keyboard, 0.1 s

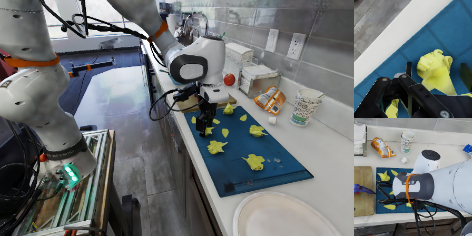R 100 430 553, 0 100 1, 52 0 85, 69. Camera 451, -2 55 83, 100 4 0

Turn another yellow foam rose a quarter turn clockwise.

> x1
